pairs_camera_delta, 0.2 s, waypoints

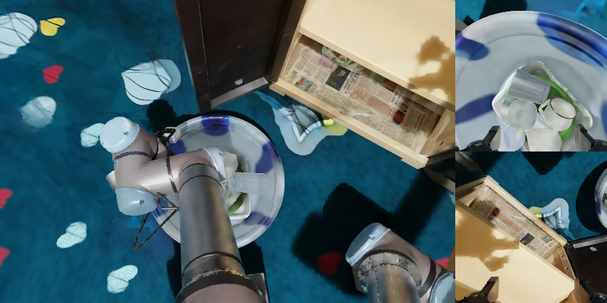R 463 -111 523, -10 -23 97, -99 15 -7, 88. L -116 75 887, 35 36 87, -70 -52 49, 87. Camera 1101, 0 -25 -97

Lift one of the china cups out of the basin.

R: grip=+1 | L: position x=+44 y=+13 z=+31 rotation rx=+0.5 ry=+4.2 rz=+6.9 grip=+1
